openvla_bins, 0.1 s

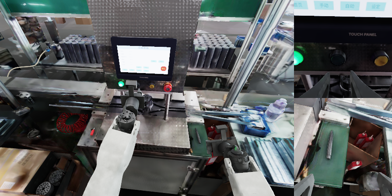R 355 220 741, 8 -7 99, 98 -15 -9, 89. L -54 -35 703, 9 -60 80, 100 5 -8, 28. Base. Camera 742, 0 -74 -67

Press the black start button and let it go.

128 128 128 128 128 128 253 127 135 124 127 128 128 199 128 128 128
